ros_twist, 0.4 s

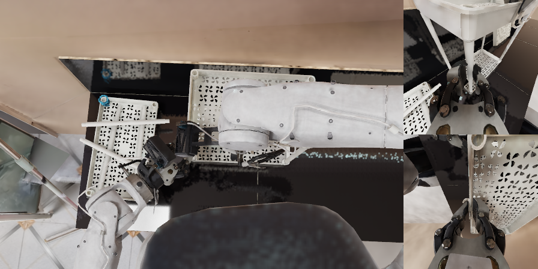R 324 -74 273, 0 -1 -100, 99 -15 0, 10. L 345 21 182, 58 -80 -17, -80 -59 5, 10. Camera 189 14 1064, 20 -2 -98, -10 -99 0

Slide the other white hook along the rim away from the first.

right_twist: {linear: {x: 0.006, y: 0.037, z: 0.000}, angular: {x: 0.00, y: 0.00, z: 0.00}}
right_gripper: {position: 0.005}
left_twist: {linear: {x: 0.001, y: -0.001, z: 0.000}, angular: {x: 0.00, y: 0.00, z: 0.00}}
left_gripper: {position: 0.000}
